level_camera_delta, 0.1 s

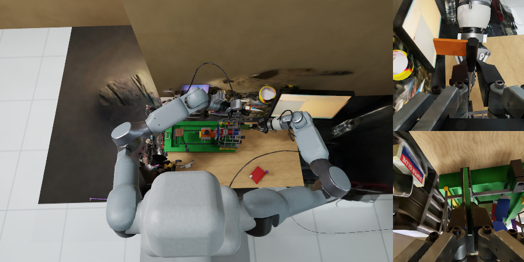R 303 1201 389, -69 71 11, -15 0 -99, 5. L 248 1003 397, 86 50 -5, -6 0 -100, 11. Camera 1460, -1 96 29, 100 1 0

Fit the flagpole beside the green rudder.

R498500499500499500495 L500500500500500500489
